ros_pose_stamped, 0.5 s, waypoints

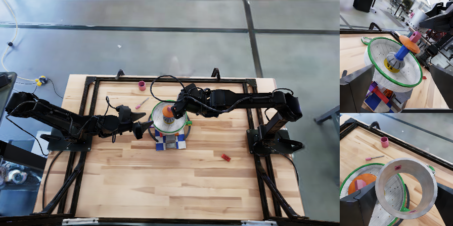R 110 -58 248, 59 38 -71, 53 -85 -1, 66. L 44 106 194, 43 -87 -25, -69 -49 53, 79. Camera -314 6 1024, 42 0 -91, 1 -100 1
right_pose: {position: {x: 0.1096, y: -0.0582, z: 0.2476}, orientation: {x: -0.890, y: -0.255, z: -0.363, w: 0.109}}
right_gripper: {position: 0.0657}
left_pose: {position: {x: 0.0440, y: 0.1057, z: 0.1944}, orientation: {x: 0.763, y: -0.209, z: 0.405, w: 0.458}}
left_gripper: {position: 0.0789}

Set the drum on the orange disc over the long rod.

right_pose: {position: {x: 0.0843, y: -0.0099, z: 0.2760}, orientation: {x: -0.883, y: -0.274, z: -0.362, w: 0.119}}
right_gripper: {position: 0.0253}
left_pose: {position: {x: 0.0441, y: 0.1056, z: 0.1944}, orientation: {x: 0.763, y: -0.209, z: 0.405, w: 0.459}}
left_gripper: {position: 0.0798}
